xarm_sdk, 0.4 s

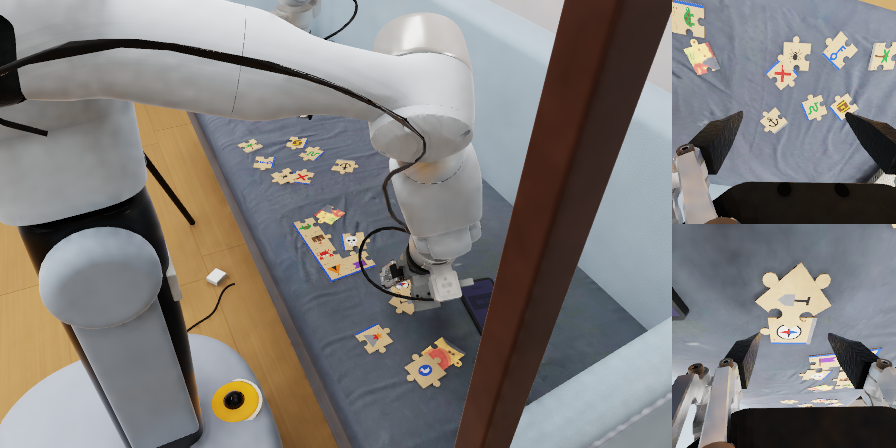R 498 -33 30, 9 47 -88, -98 20 0, 67. L 464 435 181, 0 0 -100, -19 98 0, 97. Camera 81 -682 823, 30 70 -64, 92 -40 -1
right.set_servo_cartesian([497.9, -33.5, 29.9, 180.0, 28.6, -101.4])
right.set_gripper_position(586)
left.set_servo_cartesian([463.6, 435.2, 180.7, -179.8, -0.2, -169.1])
left.set_gripper_position(850)

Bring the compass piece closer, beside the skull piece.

right.set_servo_cartesian([498.8, -34.6, 26.7, 179.9, 28.5, -101.2])
right.set_gripper_position(577)
left.set_servo_cartesian([463.6, 435.2, 180.7, -179.9, -0.2, -169.2])
